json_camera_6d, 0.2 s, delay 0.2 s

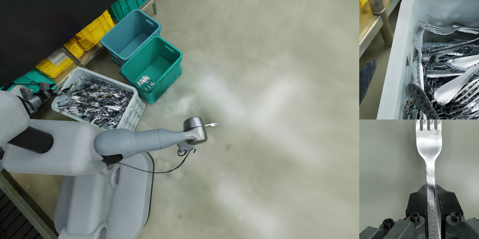R 88 166 1323, 18 1 98, 90 39 -17, 9. L -797 -230 1082, 24 -59 77, 96 28 -8, 101. Camera 1365, 0 -25 -97
{"right": {"position": [0.088, 0.166, 1.323], "rotation": [0.387, -0.920, -0.058, 0.904, 0.391, -0.172], "gripper": 0.009}, "left": {"position": [-0.797, -0.230, 1.082], "rotation": [0.169, -0.757, -0.631, 0.956, 0.283, -0.083], "gripper": 0.101}}

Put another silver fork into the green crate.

{"right": {"position": [0.027, 0.086, 1.288], "rotation": [0.281, -0.954, -0.103, 0.902, 0.299, -0.310], "gripper": 0.000}, "left": {"position": [-0.797, -0.230, 1.082], "rotation": [0.169, -0.757, -0.631, 0.956, 0.283, -0.083], "gripper": 0.101}}
